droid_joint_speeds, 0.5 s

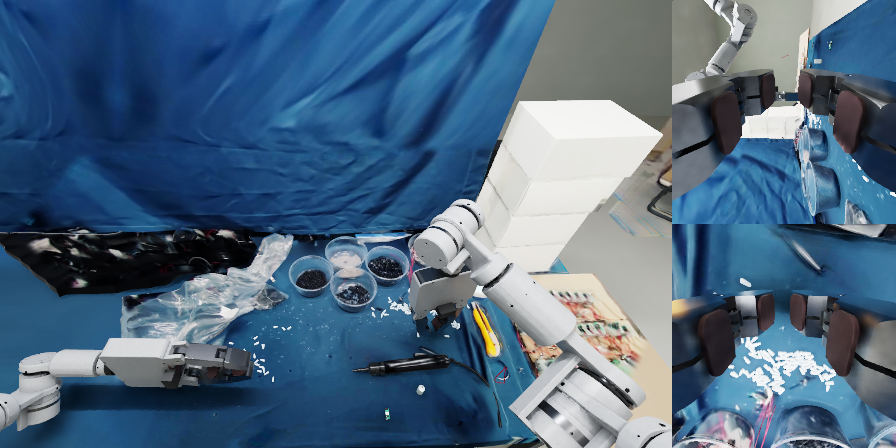R joints 137 -93 45 73 26 -112 31, 504 -285 28, 3 -9 -100, -22 97 -9, 27. L joints -87 -61 113 -57 54 -88 41, 345 178 148, 1 -100 -1, 0 1 -100, 36. Torso joints 362. Base. Camera 58 1 864, 72 -1 -70, 0 -100 2

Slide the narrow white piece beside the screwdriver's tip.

[-0.01, 0.00, -0.04, -0.03, -0.01, 0.02, -0.02, 0.76, 0.00, 0.00, 0.00, 0.00, 0.00, 0.00, 0.00, 0.65, 0.000, 0.000, 0.000, 0.000]
